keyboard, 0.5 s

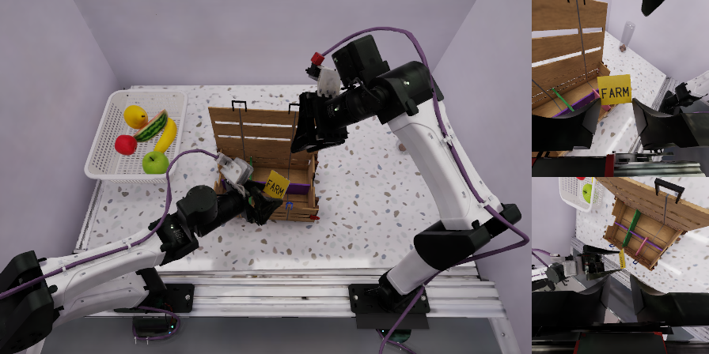R 79 526 379, -58 77 27, 80 48 36, 39. L 5 653 330, 78 14 61, 62 -29 -73, 63. Camera 850, 0 87 50, 100 0 0

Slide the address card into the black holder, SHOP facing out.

R> a5 f11 s5 L> d10 r6 s1 i7 e3 l2 x13
